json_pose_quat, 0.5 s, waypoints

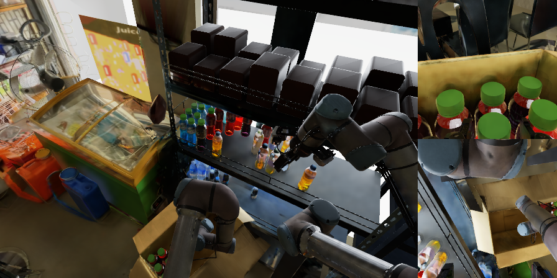R 171 -201 435, 26 -5 -96, 12 99 -1, 88. L 455 203 -328, 19 75 -64, 97 -24 0, 58. Camera -67 361 1055, 56 -48 -67, -65 -76 0
{"right": {"position": [0.171, -0.201, 0.435], "rotation": [0.135, 0.061, 0.989, -0.015], "gripper": 0.088}, "left": {"position": [0.455, 0.203, -0.328], "rotation": [0.262, -0.713, -0.557, -0.335], "gripper": 0.058}}

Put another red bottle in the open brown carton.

{"right": {"rotation": [0.134, 0.062, 0.989, -0.014]}, "left": {"position": [0.493, 0.079, -0.198], "rotation": [0.155, -0.834, -0.444, -0.289]}}
